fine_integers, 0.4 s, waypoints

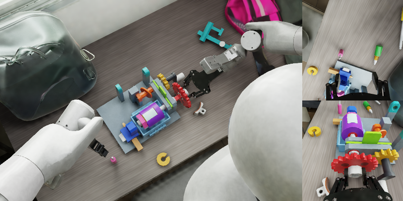R 351 -118 71, -1 87 -50, 99 7 10, 27. L 324 231 184, 0 0 -100, 88 48 0, 68. Camera 52 198 1220, 27 -16 -95, -51 -86 0
35078,-11831,7112,-14939,-16956,-9765,2675,32383,23081,18435,15990,27038,61,6757

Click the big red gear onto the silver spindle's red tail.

34970,-11138,7066,-14899,-17084,-10177,0,32385,23085,18435,16001,27024,82,6801
